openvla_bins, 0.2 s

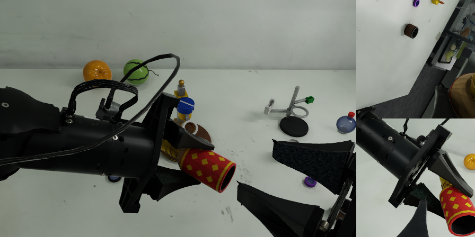R 88 53 290, -77 -30 57, 64 -48 60, 66. L 22 53 381, 82 19 54, 34 -92 -20, 40. Camera 527, 1 -74 -67

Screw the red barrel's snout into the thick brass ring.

128 128 128 128 128 128 169 129 125 121 125 134 123 0
